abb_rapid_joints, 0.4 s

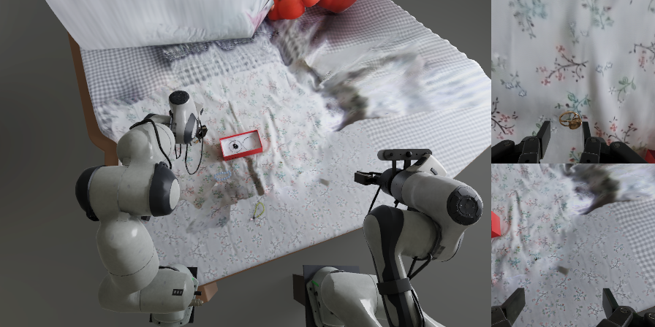R joints -5 -65 -5 -162 -1 125 -10, 346 -352 393, 47 0 -88, 4 -100 2, 88. L joints 0 29 -4 -116 2 144 -29, 599 274 46, 0 -1 -100, 42 -91 0, 40. Camera 75 49 1190, 35 -1 -94, 2 -100 2
T_ROB_R: MoveAbsJ [-5.0,-64.5,-5.3,-162.3,-1.1,124.7,-10.4], vmax, fine, tool0;
T_ROB_R: g_MoveTo 87.8;
T_ROB_L: MoveAbsJ [0.3,29.0,-3.7,-115.7,2.0,143.6,-29.5], vmax, fine, tool0;
T_ROB_L: g_MoveTo 39.6;

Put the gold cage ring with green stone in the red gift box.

T_ROB_L: MoveAbsJ [0.0,31.0,-3.4,-113.6,2.3,143.6,-29.5], vmax, fine, tool0;
T_ROB_L: g_MoveTo 39.8;
